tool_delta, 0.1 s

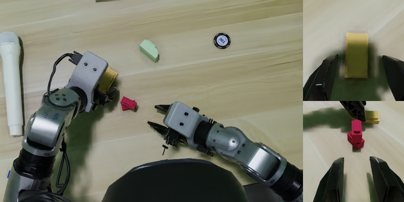R 10 659 108, -80 47 38, 44 2 90, 30. L -109 678 184, 34 79 50, 85 -2 -53, 56. Camera 707, 0 98 21, 100 0 0

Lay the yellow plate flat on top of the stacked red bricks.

R500500500500500500501 L498498506501500501501
